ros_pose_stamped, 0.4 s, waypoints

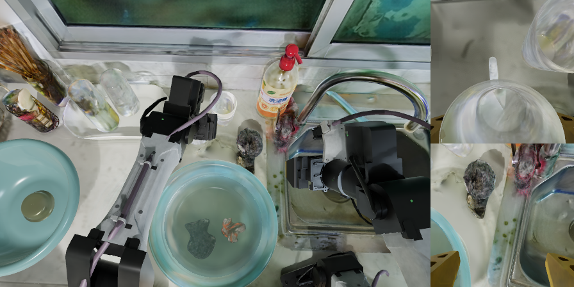R 241 -242 197, 50 7 -86, -16 -97 -17, 71. L 454 -39 116, 42 -25 -87, -42 -91 6, 69. Camera 140 3 768, 34 -11 -93, -31 -95 0
right_pose: {position: {x: 0.2411, y: -0.2423, z: 0.1968}, orientation: {x: -0.960, y: 0.102, z: -0.255, w: 0.063}}
right_gripper: {position: 0.0711}
left_pose: {position: {x: 0.4535, y: -0.0389, z: 0.1156}, orientation: {x: 0.946, y: -0.200, z: 0.241, w: 0.084}}
left_gripper: {position: 0.0695}

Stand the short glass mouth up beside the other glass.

right_pose: {position: {x: 0.2348, y: -0.2642, z: 0.1973}, orientation: {x: -0.965, y: 0.086, z: -0.248, w: -0.023}}
right_gripper: {position: 0.0705}
left_pose: {position: {x: 0.4593, y: -0.0362, z: 0.0741}, orientation: {x: 0.946, y: -0.206, z: 0.245, w: 0.054}}
left_gripper: {position: 0.0634}
